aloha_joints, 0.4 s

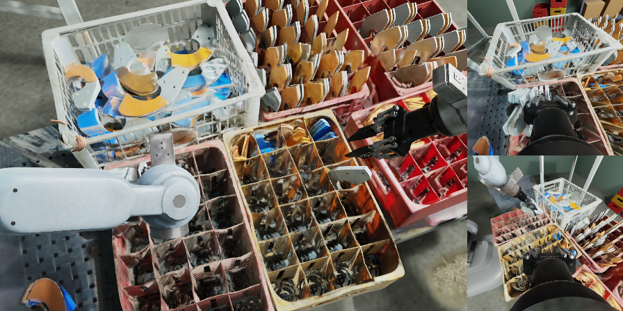R joints -102 -27 59 93 67 -11 -54, 487 -248 294, 16 60 -78, 96 -28 -1, 34. L joints 133 59 -85 -113 -146 -9 -67, 521 122 178, 56 13 -82, 9 -99 -10, 17. Camera 114 0 987, 47 -3 -88, -6 -100 0
[2.317, 1.031, -1.490, -1.977, -2.542, -0.163, -1.177, 0.16, -1.775, -0.478, 1.026, 1.622, 1.171, -0.196, -0.943, 0.32]

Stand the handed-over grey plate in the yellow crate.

[2.330, 1.030, -1.479, -1.957, -2.529, -0.158, -1.159, 0.00, -1.775, -0.478, 1.026, 1.622, 1.171, -0.196, -0.943, 0.33]
